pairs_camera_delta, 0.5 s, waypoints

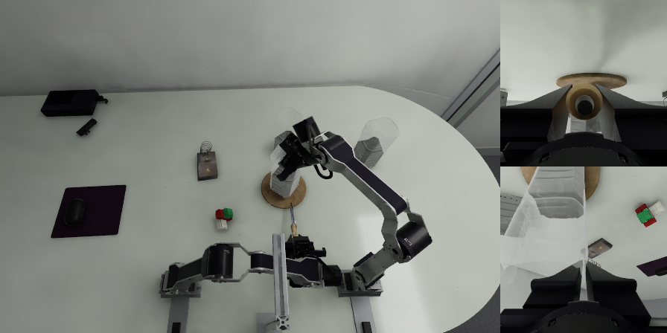R 99 -9 868, -45 15 88, -61 67 -42, 2. L 155 243 931, 1 -37 93, -100 2 2, 24. Camera 989, -2 -51 -86

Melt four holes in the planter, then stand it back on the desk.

R: position x=-11 y=-17 z=+5 rotation rx=+2.2 ry=+12.0 rz=+18.6 grip=-2 | L: position x=+0 y=+1 z=-1 rotation rx=-0.9 ry=-0.1 rz=+0.2 grip=-24
